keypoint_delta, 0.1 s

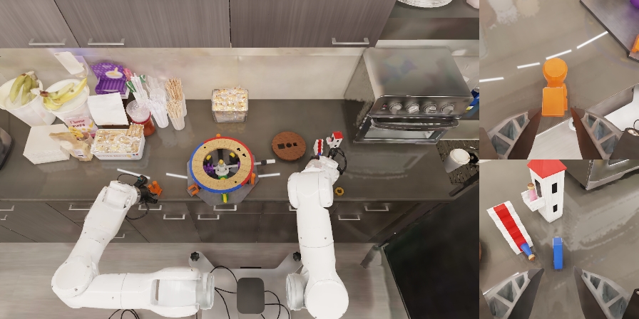R 401 1169 687, 35 73 58, 86 0 -51, 32. L -390 1197 547, 21 87 45, 90 1 -43, 31. Camera 1234, 0 86 51, 100 1 0

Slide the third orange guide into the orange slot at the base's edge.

R500500500504500498496500502 L500505503496499502504499498
